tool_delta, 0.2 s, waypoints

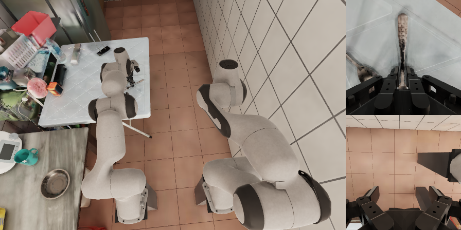R 203 857 487, 2 100 -5, 12 -5 -99, 85. L -335 1135 887, 2 100 -2, 57 -3 -82, 11. Camera 1164, -2 88 48, 100 2 0

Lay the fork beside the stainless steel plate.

L504497512501501500489
